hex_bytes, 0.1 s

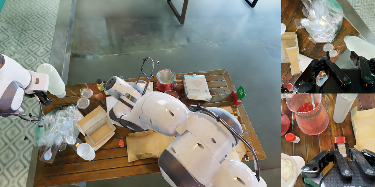R 36 958 427, 51 86 -3, 0 -3 -100, 24. L -440 731 408, -8 97 23, -71 -22 67, 58. Camera 1053, -2 87 50, 100 2 0

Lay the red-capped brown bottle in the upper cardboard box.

7E382E76583E7F9717FFF800800800800800800572
